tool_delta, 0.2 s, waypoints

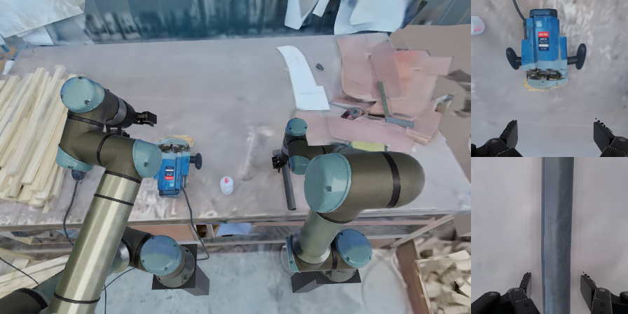R 200 1056 588, 0 100 0, -100 0 -5, 60. L -333 658 545, 0 88 47, -100 0 -1, 88. Camera 1080, -2 85 53, 100 3 0

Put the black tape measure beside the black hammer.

R499500471500500500501
